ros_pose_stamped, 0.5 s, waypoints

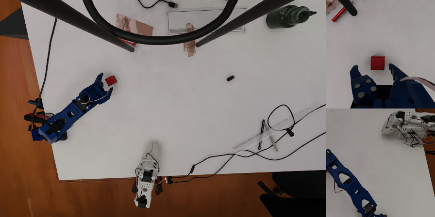R 243 202 66, 27 21 -94, 46 -89 -7, 55. Camera 448 292 767, 0 -25 -97, 100 0 0
pose: {position: {x: 0.2429, y: 0.2023, z: 0.0663}, orientation: {x: -0.959, y: -0.226, z: -0.156, w: 0.074}}
gripper: {position: 0.0549}

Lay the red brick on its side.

pose: {position: {x: 0.2402, y: 0.2035, z: 0.0236}, orientation: {x: -0.965, y: -0.223, z: -0.122, w: 0.060}}
gripper: {position: 0.0539}
